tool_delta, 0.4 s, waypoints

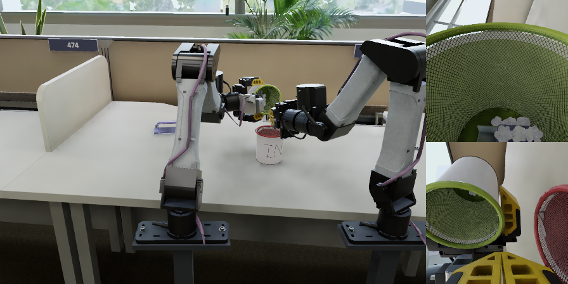R 178 382 1073, -42 19 89, 9 98 -16, 0. L 154 361 1180, 92 -1 39, 8 98 -17, 84. Camera 536, 0 40 92, 100 0 0

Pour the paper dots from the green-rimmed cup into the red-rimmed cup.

R505481533507501501500 L508493499502504513494
